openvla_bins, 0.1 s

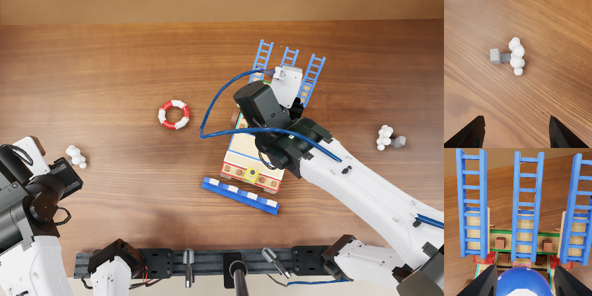R 129 -119 638, 22 -57 79, 97 24 -10, 43. L -353 57 598, -31 -20 93, 84 -51 17, 45. Camera 780, 0 -30 -95

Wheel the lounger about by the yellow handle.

125 134 127 126 127 123 119 128 128 128 128 128 128 128
